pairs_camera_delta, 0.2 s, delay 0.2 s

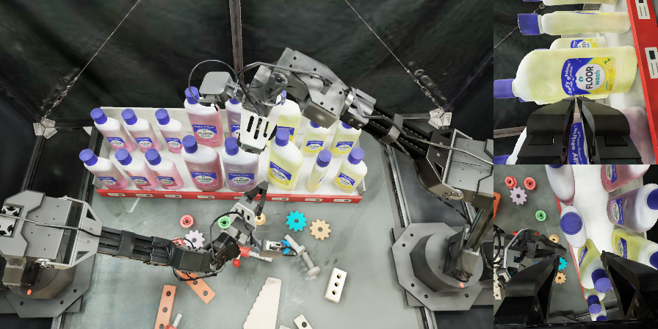R 10 -56 694, -23 36 91, 25 -88 41, 52. L 43 49 801, 57 -67 48, -9 53 85, 0. Camera 875, -2 -44 -90

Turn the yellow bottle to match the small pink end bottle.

R: position x=+62 y=-6 z=+7 rotation rx=+1.1 ry=+4.0 rz=+17.0 grip=+1 | L: position x=+26 y=+0 z=-4 rotation rx=-0.4 ry=+0.7 rz=-0.2
